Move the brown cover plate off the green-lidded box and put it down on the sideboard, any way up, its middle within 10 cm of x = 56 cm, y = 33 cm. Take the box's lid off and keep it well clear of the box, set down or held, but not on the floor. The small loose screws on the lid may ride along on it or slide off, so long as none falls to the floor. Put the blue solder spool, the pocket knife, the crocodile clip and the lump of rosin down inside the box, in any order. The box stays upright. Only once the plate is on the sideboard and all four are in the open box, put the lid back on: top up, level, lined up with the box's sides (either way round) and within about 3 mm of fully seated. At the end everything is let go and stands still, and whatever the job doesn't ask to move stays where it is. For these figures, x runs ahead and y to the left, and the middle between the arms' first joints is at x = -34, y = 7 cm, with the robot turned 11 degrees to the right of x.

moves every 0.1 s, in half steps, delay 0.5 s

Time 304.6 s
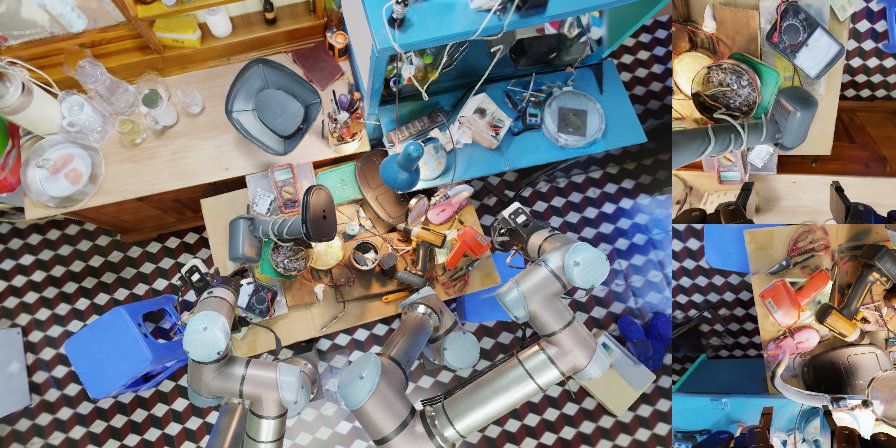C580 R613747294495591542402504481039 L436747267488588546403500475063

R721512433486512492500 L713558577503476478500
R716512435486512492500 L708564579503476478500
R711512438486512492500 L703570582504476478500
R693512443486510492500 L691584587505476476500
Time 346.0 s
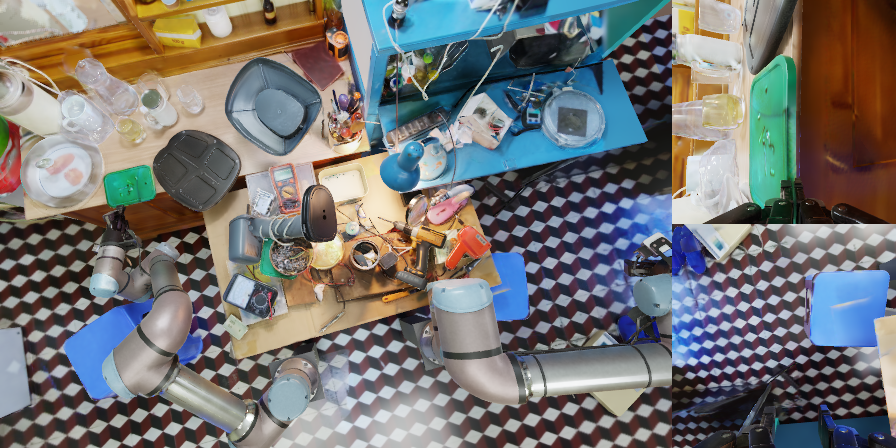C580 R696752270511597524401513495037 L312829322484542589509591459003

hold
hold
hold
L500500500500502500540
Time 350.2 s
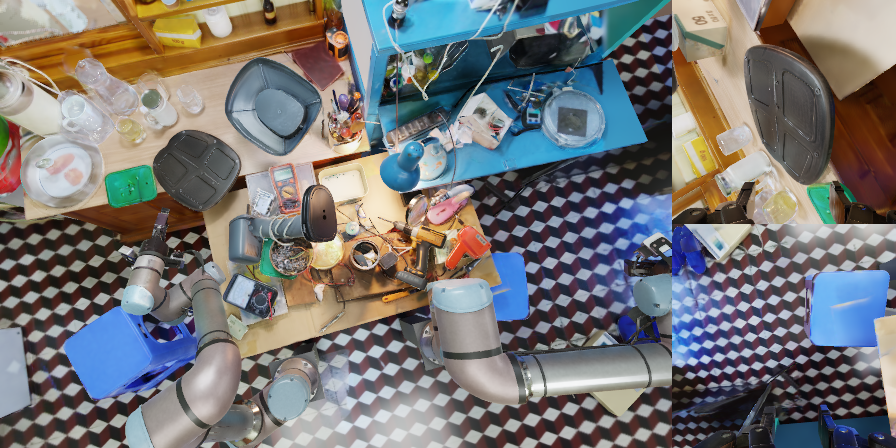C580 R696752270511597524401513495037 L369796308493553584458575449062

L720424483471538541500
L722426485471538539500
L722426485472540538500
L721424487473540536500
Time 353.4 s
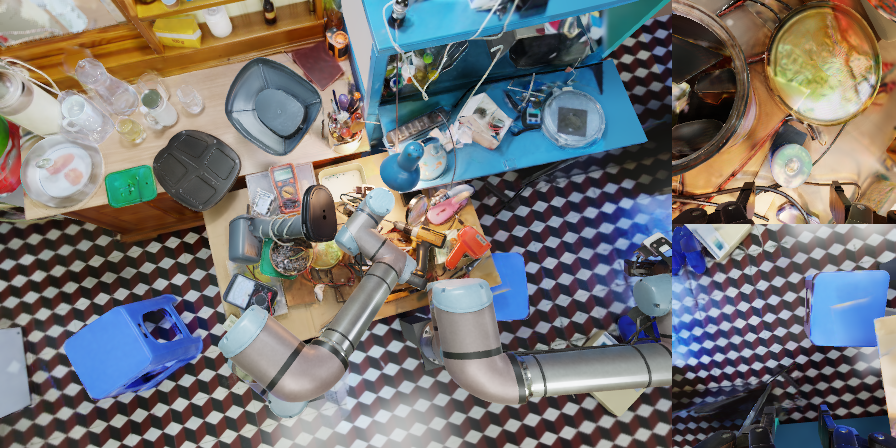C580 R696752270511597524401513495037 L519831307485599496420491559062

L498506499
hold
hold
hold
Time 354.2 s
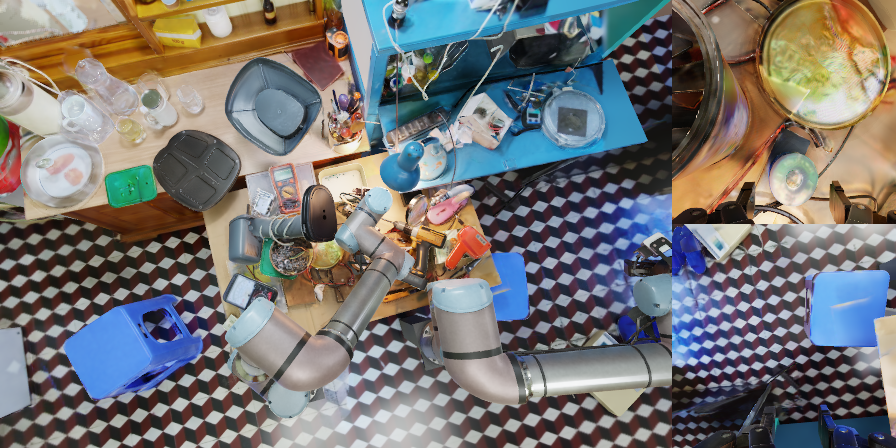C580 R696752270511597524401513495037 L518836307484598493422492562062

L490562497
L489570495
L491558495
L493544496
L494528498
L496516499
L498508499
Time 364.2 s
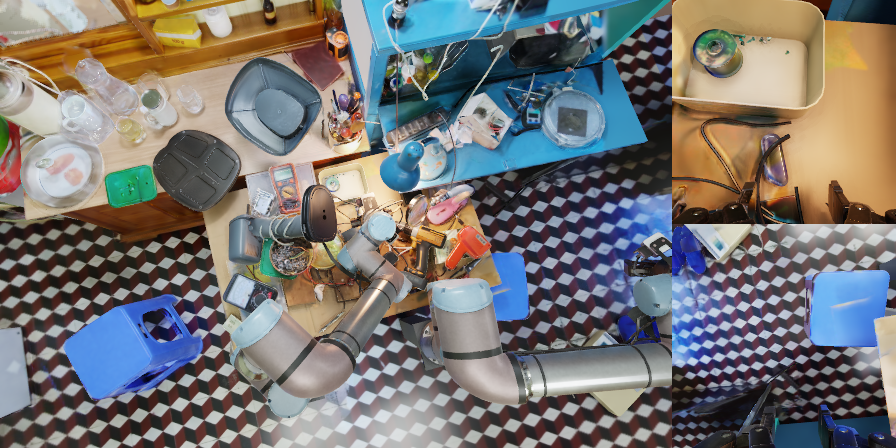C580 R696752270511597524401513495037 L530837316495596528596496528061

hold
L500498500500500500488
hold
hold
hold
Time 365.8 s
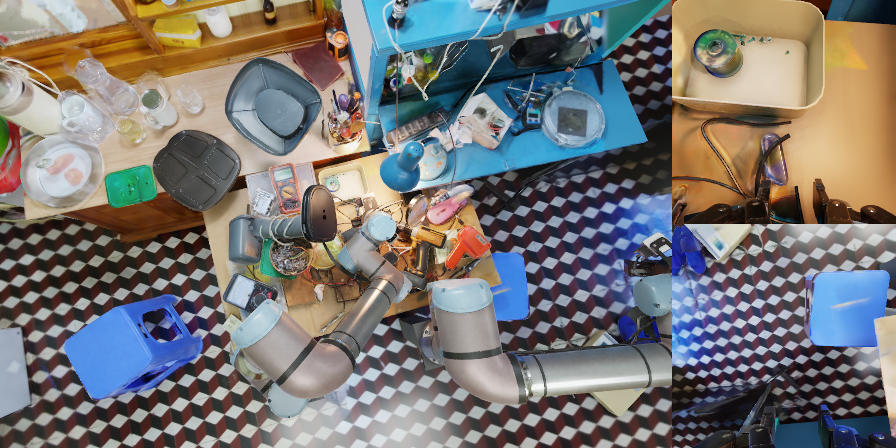C580 R696752270511597524401513495037 L530837316495596528596497527036

L480514504
L472508504
L466506502
L470510502
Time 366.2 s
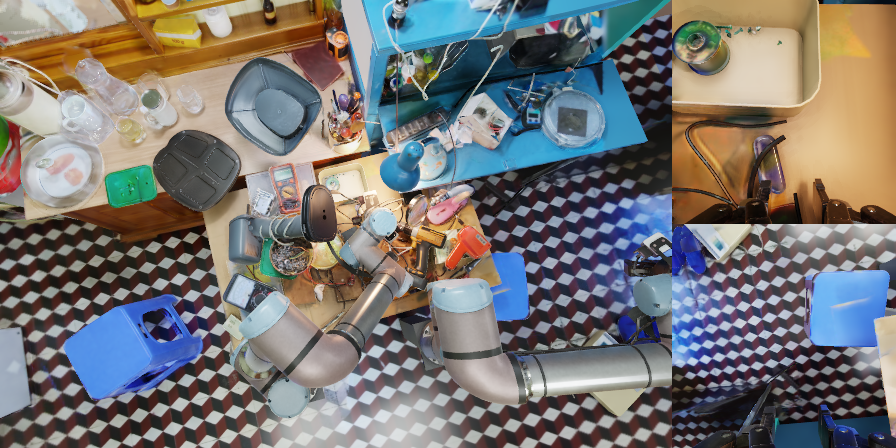C580 R696752270511597524401513495037 L530843318494597525597500523036

L479514502
L487516502
L491520503
L493520502
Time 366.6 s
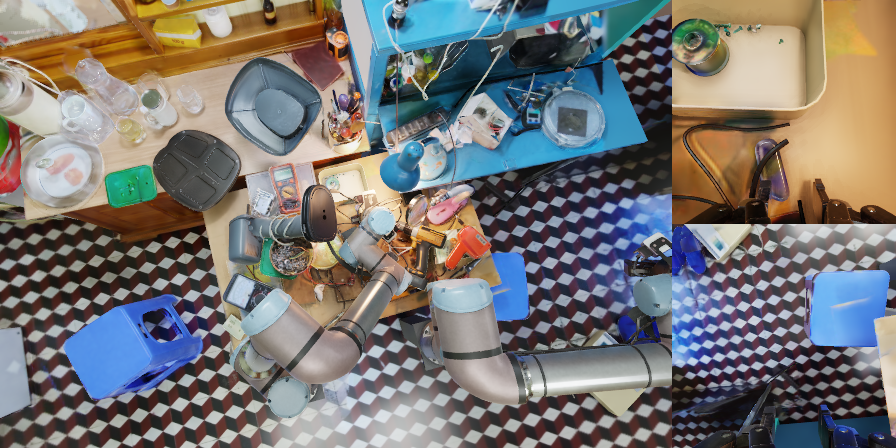C580 R696752270511597524401513495037 L529845319494597524597500523036

L496516501
L496512499
L498508499
L498506499
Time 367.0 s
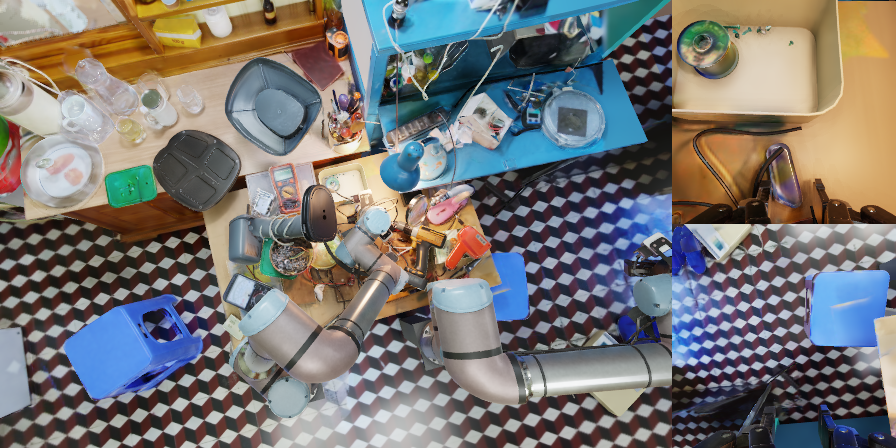C580 R696752270511597524401513495037 L526846319494597524597500523036

L498504499
hold
hold
L500498500500500500463
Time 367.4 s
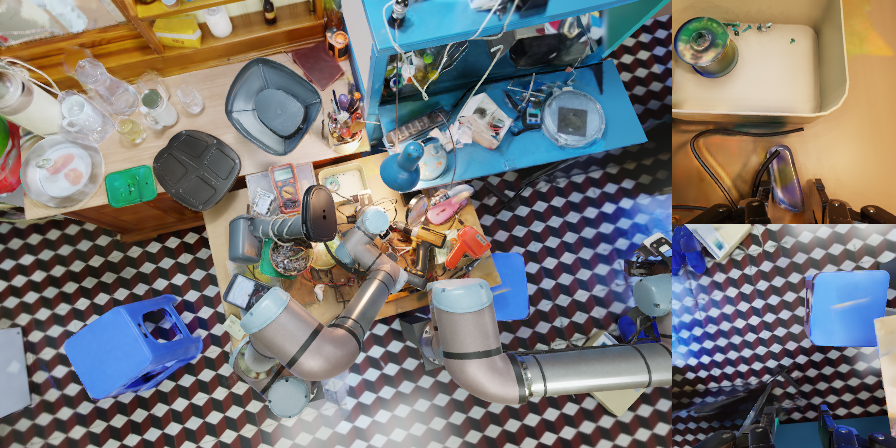C580 R696752270511597524401513495037 L526848319494597524597500523036

L500498500500500500463
L500498500500500500463
hold
L500498500500500500473
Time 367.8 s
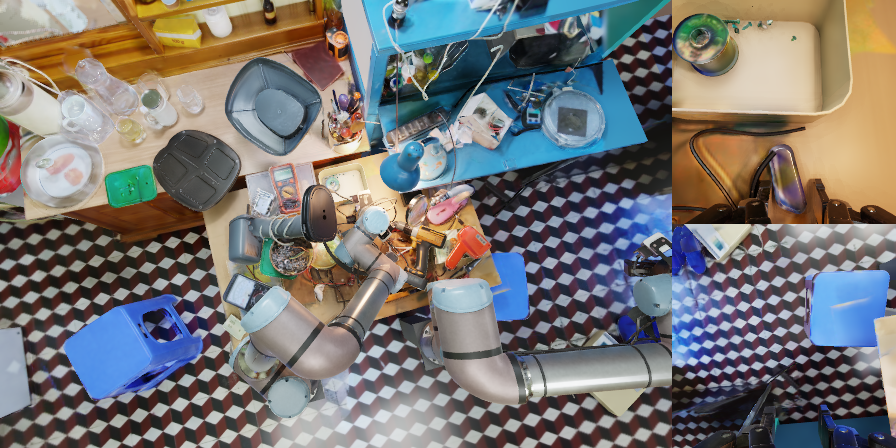C580 R696752270511597524401513495037 L525848319494597524597501523036

L500498500500500500473
L500498500500500500473
hold
hold
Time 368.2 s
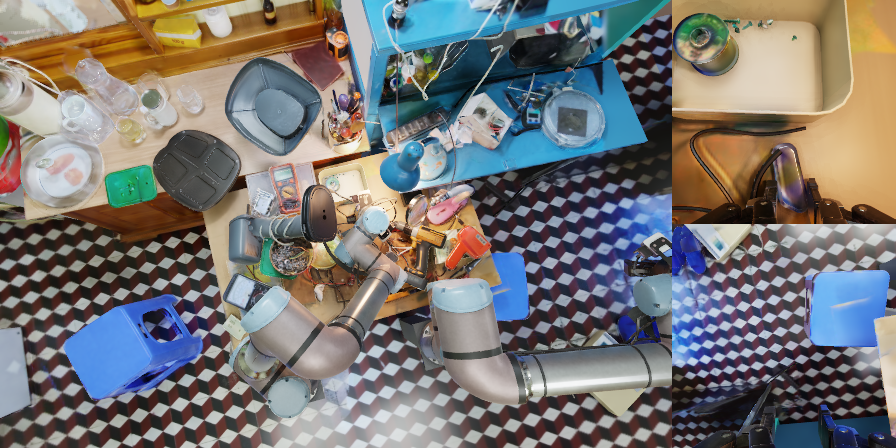C580 R696752270511597524401513495037 L525848319494597524597501523026

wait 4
L521498506
L540498512
L559496518
L569500521
L556484517
L540468512
L524446505
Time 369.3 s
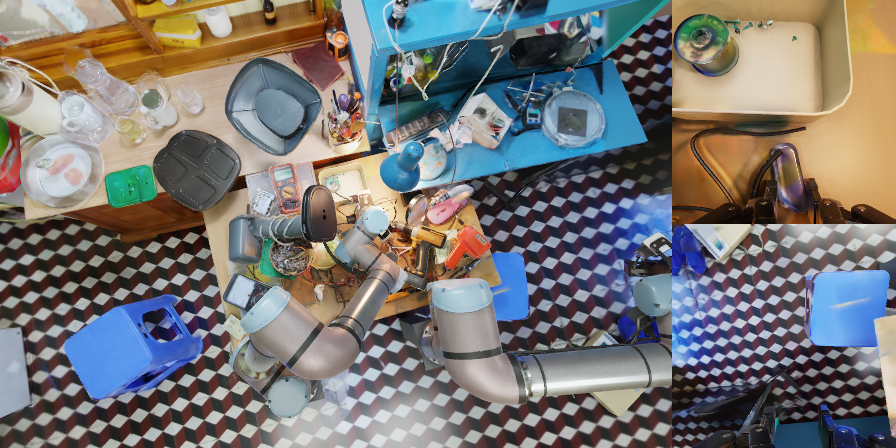C580 R696752270511597524401513495037 L526848319494597524597501523026

L512430502
L506438502
L502456501
L500474500
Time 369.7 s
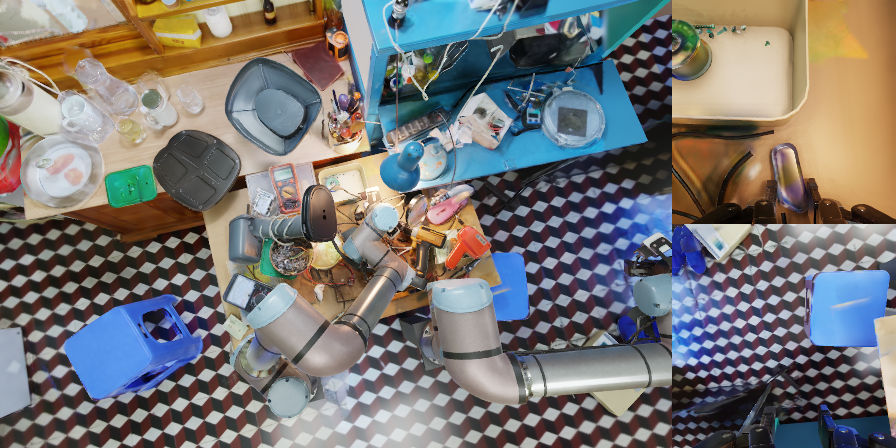C580 R696752270511597524401513495037 L533847322494597524597500523026

L501488498
L501496498
hold
L501504498
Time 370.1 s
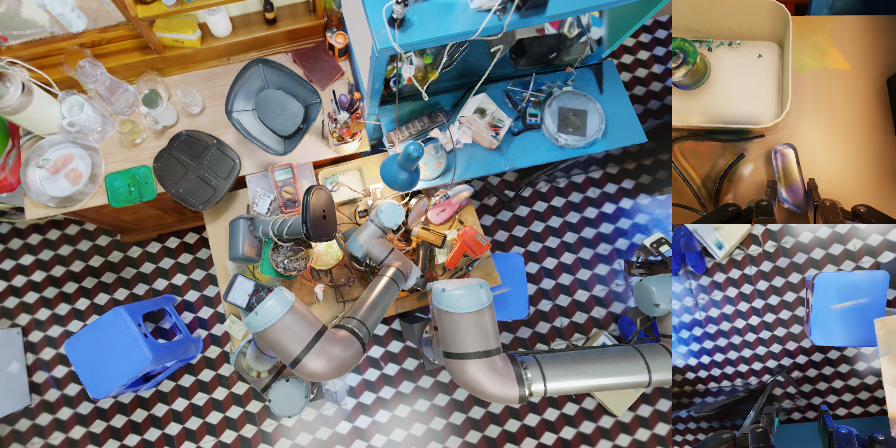C580 R696752270511597524401513495037 L535840322494597524597501523026

L500506500
L500506500
L500506500
L500506500
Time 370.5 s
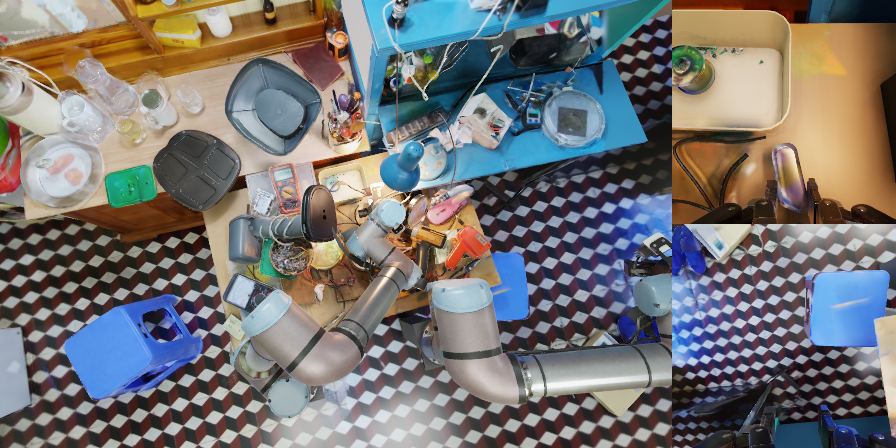C580 R696752270511597524401513495037 L535837322494597524597501523026

L498506499
hold
hold
hold
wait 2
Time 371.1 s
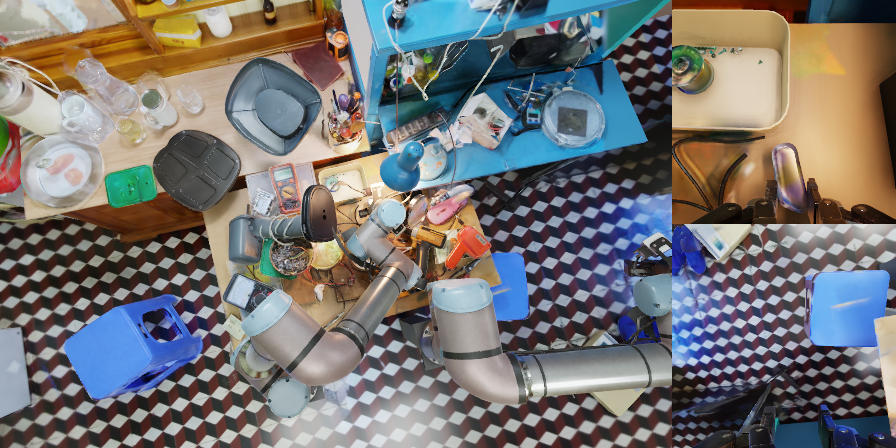C580 R696752270511597524401513495037 L535837322494597524597501523026

L489482486500516500490
L479466473501532502490
L471454470502552509490
L467446471502566515490
L460444488499586531490
L455444505499602544490
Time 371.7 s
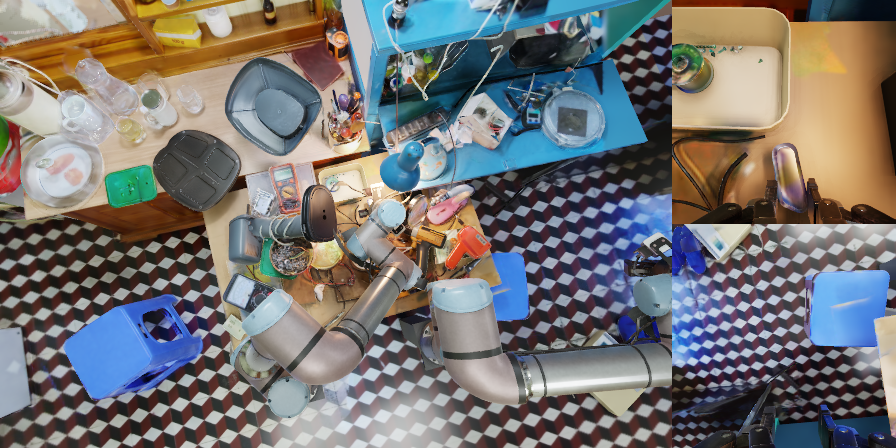C580 R696752270511597524401513495037 L535838322494597524597501523026

L450446527499618560490
L447450543498630570490
L452454556500636577490
L453460565501638580490
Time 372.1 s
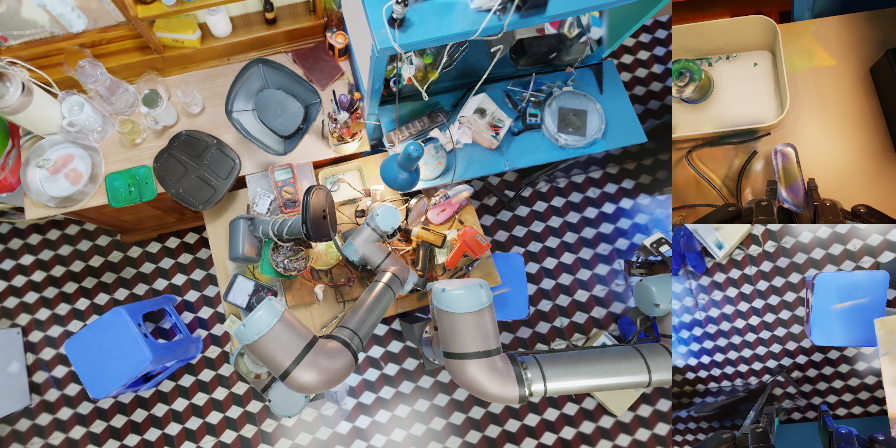C580 R696752270511597524401513495037 L532834319495597525600504504026

L455464572501638582490
L457470579500638584490
L460478586497636587490
L463486589496636591490
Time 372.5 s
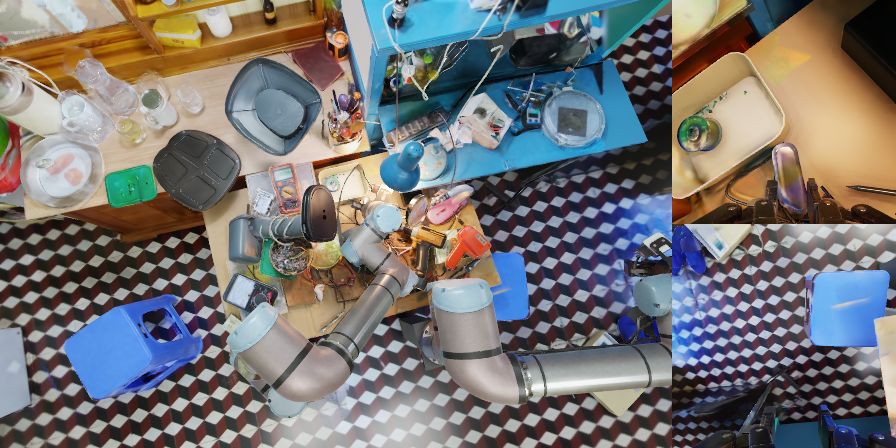C580 R696752270511597524401513495037 L526828321486595529588525459026

L466500584489634591490
L468512580485632592490
L477528564478624587490
L483538551473616582490
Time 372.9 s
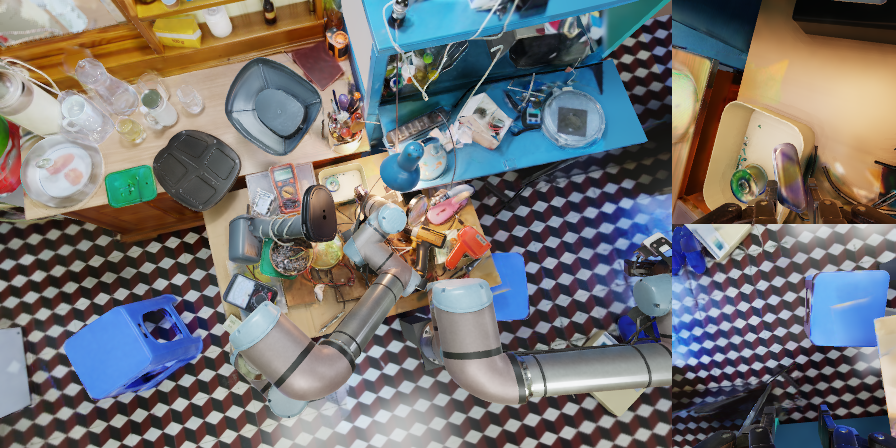C580 R696752270511597524401513495037 L520823330475588541539548421026

L493544536470600570490
L499546525469582560490
L499552525474560544490
L498556529478542531490
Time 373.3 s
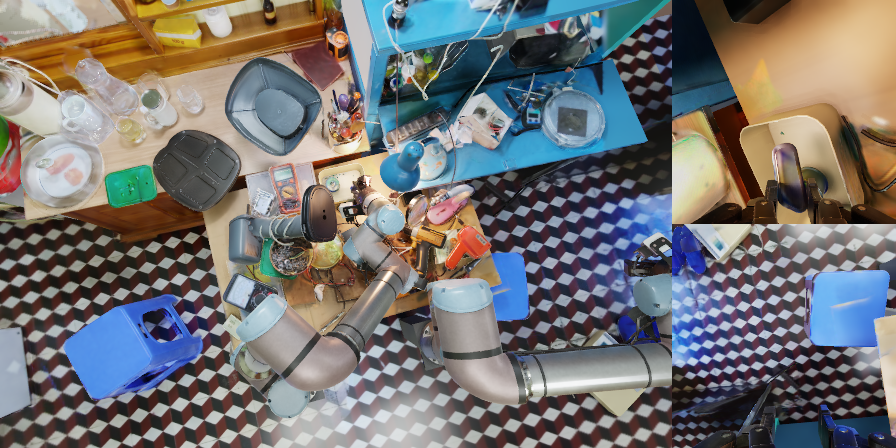C580 R696752270511597524401513495037 L516823340471579553474547416026

L492560535486526519490
L485562542491514510490
L485552535496508505490
L487538529
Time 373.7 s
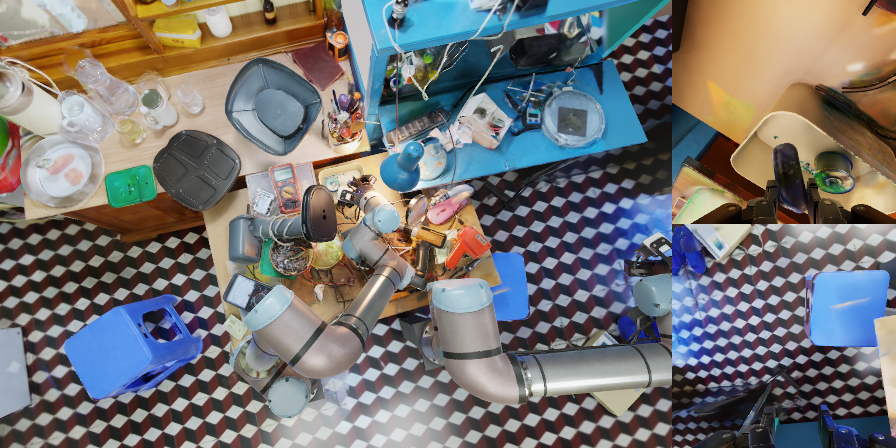C580 R696752270511597524401513495037 L514828345471577557429523433026

L492524519
L497514511
L500506506
L501502504
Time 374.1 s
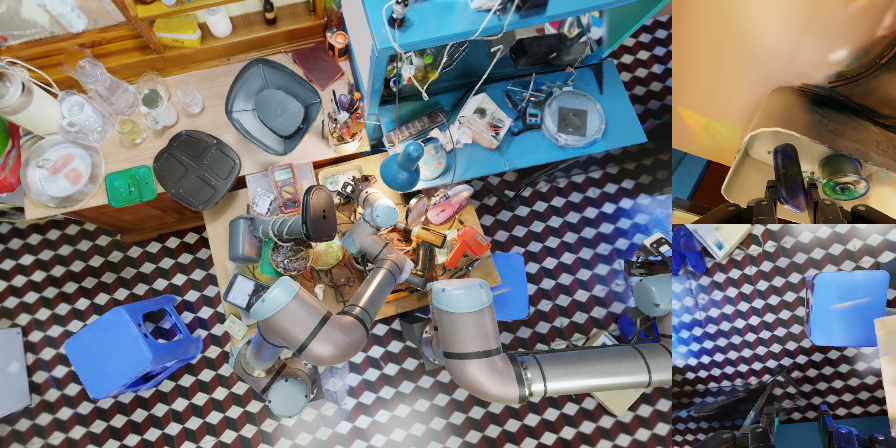C580 R696752270511597524401513495037 L513835349471578555419510442026

hold
hold
hold
L502498501500500500514
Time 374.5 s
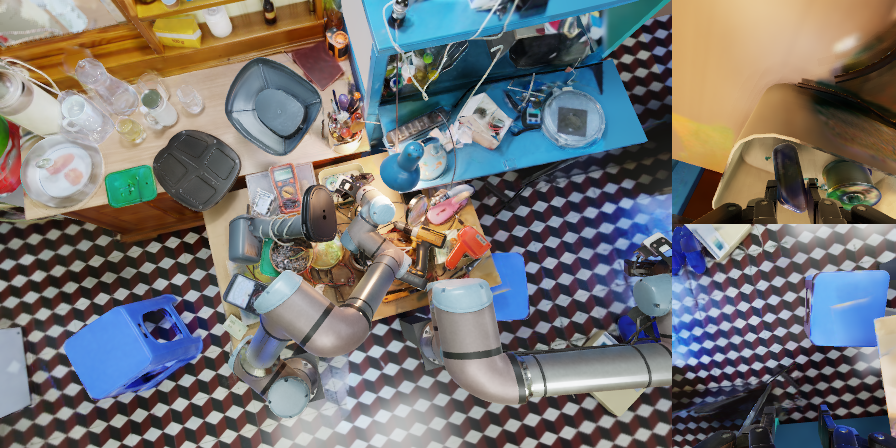C580 R696752270511597524401513495037 L512839351471578555418509443026

L500500500500500500512
L500500500500500500512
L500500500500500500512
L500500500500500500509
hold
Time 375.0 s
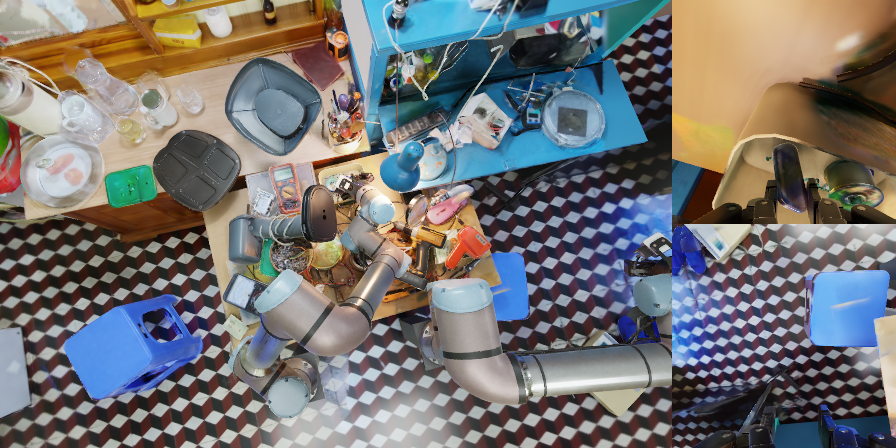C580 R696752270511597524401513495037 L512839352471578555418509443026

hold
hold
hold
hold
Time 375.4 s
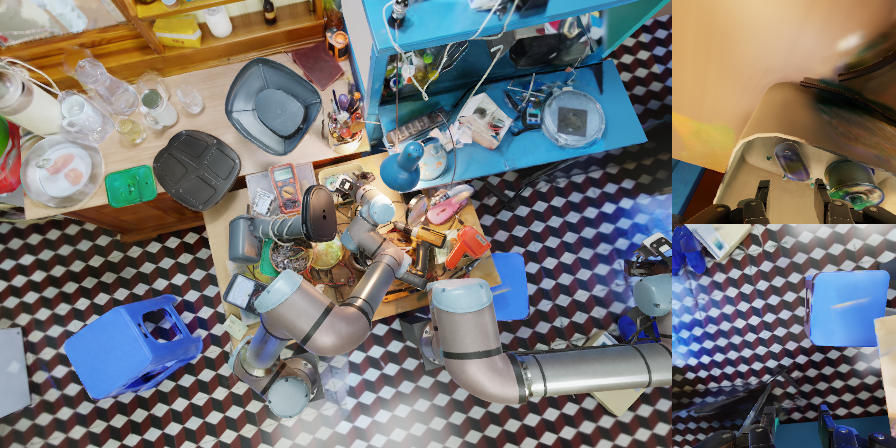C580 R696752270511597524401513495037 L512839352471578555418510443038

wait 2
L510478482
L517454465
L524436449500496494500
L527424437499494489500
L533428431501490477500
L537436426503486470500
L551452421507486462500
